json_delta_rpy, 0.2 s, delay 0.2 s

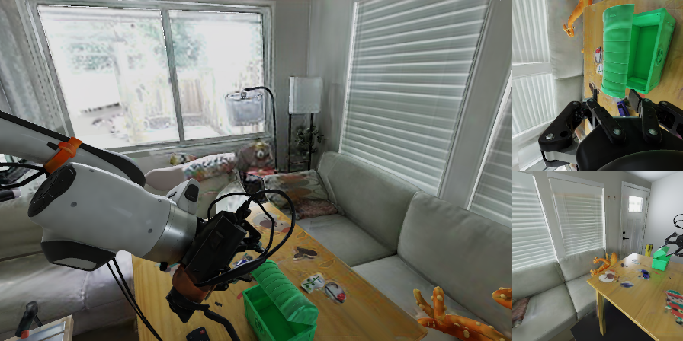R 501 -144 134, 75 -1 -66, -66 0 -75, 56. Camera 315 -482 480, 46 81 -37, 86 -50 -2

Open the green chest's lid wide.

{"arm": {"position": {"x": 1.9, "y": 0.2, "z": -1.6}}}
